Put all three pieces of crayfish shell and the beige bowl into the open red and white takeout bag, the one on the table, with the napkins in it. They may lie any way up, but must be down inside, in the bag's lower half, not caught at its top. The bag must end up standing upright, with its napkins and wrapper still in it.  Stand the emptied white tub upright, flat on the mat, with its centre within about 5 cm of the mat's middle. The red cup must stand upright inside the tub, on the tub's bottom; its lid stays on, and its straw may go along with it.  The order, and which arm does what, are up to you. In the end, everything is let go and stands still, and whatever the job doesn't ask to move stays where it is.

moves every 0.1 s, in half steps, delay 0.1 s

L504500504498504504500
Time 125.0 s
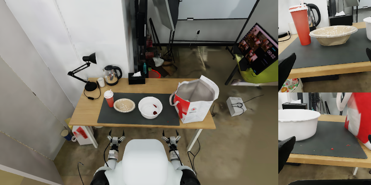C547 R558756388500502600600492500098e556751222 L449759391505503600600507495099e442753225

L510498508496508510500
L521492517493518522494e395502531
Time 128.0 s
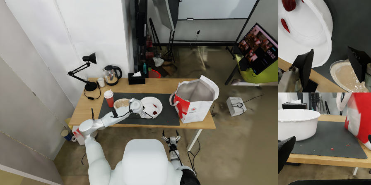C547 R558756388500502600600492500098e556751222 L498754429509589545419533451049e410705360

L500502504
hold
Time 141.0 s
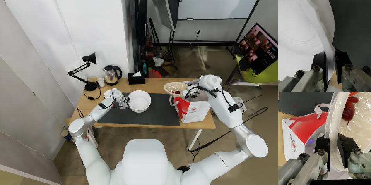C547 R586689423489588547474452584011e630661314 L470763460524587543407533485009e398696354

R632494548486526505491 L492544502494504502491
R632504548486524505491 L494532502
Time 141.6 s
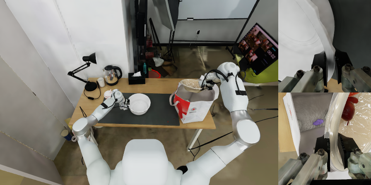C547 R618690434492593535494464593011e620648322 L469771460524589538406531486009e401697356

R522502505
R508504500
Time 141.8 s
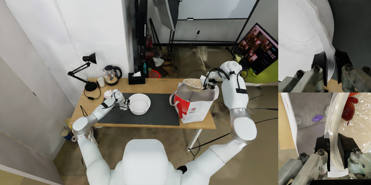C547 R623691436493593535497465594011e618647324 L469772460524589538406531486009e401696356

hold
hold
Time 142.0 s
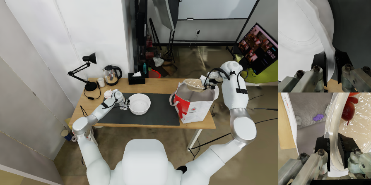C547 R623691436493593535497465594011e618647324 L469772460524589538406531486009e401696356

R498518504492502496491 L498500500500498500525
R496534510488506493491 L498500500500498500525
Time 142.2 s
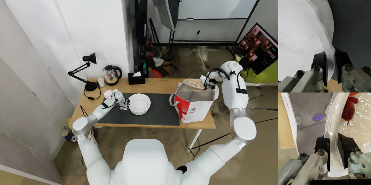C547 R623691436493594534497466594011e617646324 L469772460523589538406531485010e401696356

R497566514479512483491 L496482492500500500520
R499590516473518479491 L493464486500500498506
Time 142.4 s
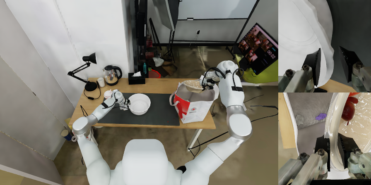C547 R622695437497596529499471596011e613645328 L469772460523590538406531485029e401695356

R497604514475516479491 L487442479
R500604510481516479491 L485428473500498496500e467458478
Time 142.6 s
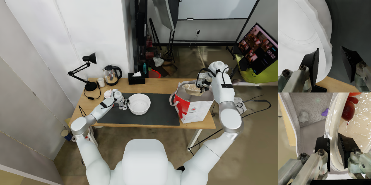C547 R621705439506598520503480598011e608645335 L467768458523590538406531485032e399693354

R504604506483514481491 L485438477499490486508e463468472
R494606506485508485491 L479458481497482480508
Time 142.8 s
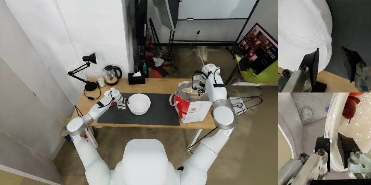C547 R622716439514598513508486599011e605647340 L466761455526589538408534483033e395690352

R494606506489506488491 L469476479495474470511
R494606502494506492491e479524531 L467474480494468462508
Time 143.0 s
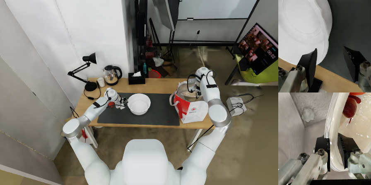C547 R621726440519598508511489599011e602650344 L463757453530587539413542475040e391689348

R492604500496504496491e485524525 L459484478494464460510
R494602498496504498491 L461486482494464460506
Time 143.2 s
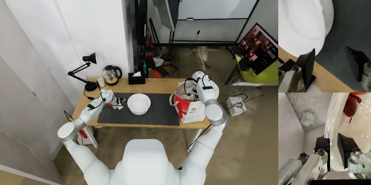C547 R620737441521597507513490599011e601653347 L459755451537583541423553463046e385691342

R494588496 L461490482492466460508
R494570494498500502491 L459492484494466460506
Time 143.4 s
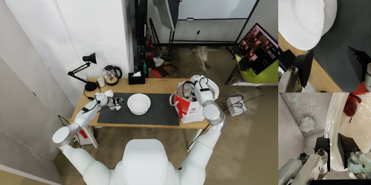C547 R620747441522597506514491599011e601656349 L455753450544578545438562452051e380693336

R496546498 L455492484494466460508
R498536498500502504491 L455494484492466460505
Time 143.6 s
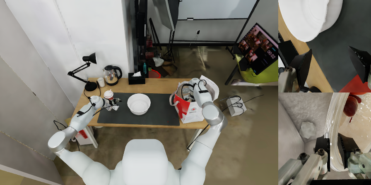C547 R619754441521598505514492599011e601659349 L449752448550571550459570442056e374695327

R498520498 L455492488492466458507
R500510496 L455494488492466458505
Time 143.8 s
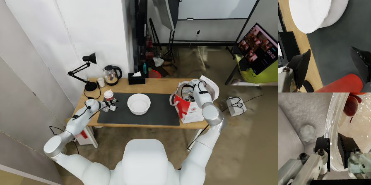C547 R619755441520598506515491598011e602660349 L445750447554564555478574436060e371696321

R500508496 L451496488492466460507
R500508496e488494507 L453496490492468460505e481516445
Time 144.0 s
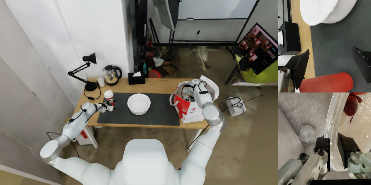C547 R619755441520598506515491598011e602660349 L441750446556558559493574433063e369697316

R500508496e488494507 L454496492492468458507e484514449
R500508496 L454496492490468458505
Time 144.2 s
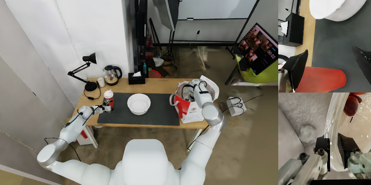C547 R619755441519598506515491598011e601659350 L437749446557551564512572431067e367698311

R500508496 L452498492488468461508
R500508496 L454494496490468458506
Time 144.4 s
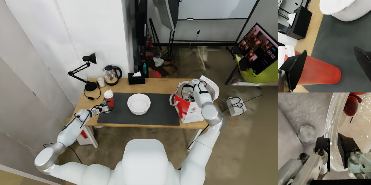C547 R619755441520598506515491598011e601659350 L432748445557545569532565431071e366698306

R500508496 L454496498490468458508
R500508496 L454498498488468461505
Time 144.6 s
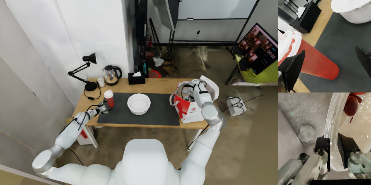C547 R619755441520598506515491598011e601659350 L427747445555538574550556434075e365698303

R500506496 L456496502486468461508
R500506496e486492507 L460496506486470459506
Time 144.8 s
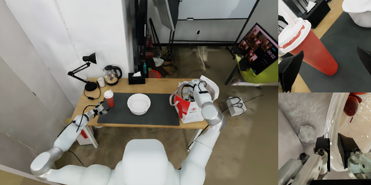C547 R619755441520598506515491598011e601659350 L422746445551534579565544439079e364698300

R500508496e486492507 L465496512486470459509
R500506496 L465500516486470461507
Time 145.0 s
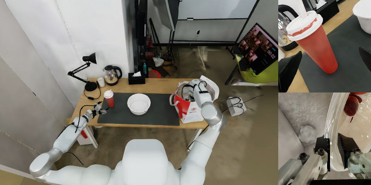C547 R619756441519598506515491598011e600658350 L418746447547530583578530445084e364697298

R500506496 L479500519488474465510
R500506496 L489504525489478471507
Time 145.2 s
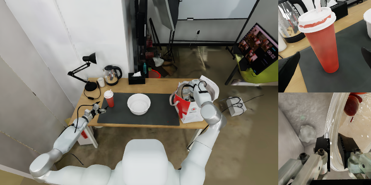C547 R619756441520598506515491598011e600658350 L414745449542527587587515453089e364698298

R500506496 L503504522493488480506
R498506496 L505504516495494486500
